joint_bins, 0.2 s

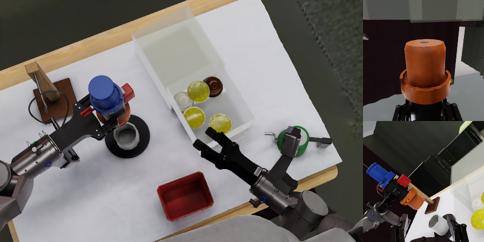R joints -37 33 -24 -98 66 -30 29, 297 -131 171, 87 49 3, 34 -56 -75, 69. L joints -30 41 62 -73 128 27 45, 427 27 231, 26 -96 0, 96 26 0, 48. Camera 97 9 1214, 24 -10 -97, -39 -92 0

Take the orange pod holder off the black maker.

148 132 123 133 106 138 121 254 128 128 128 128 128 128 128 122
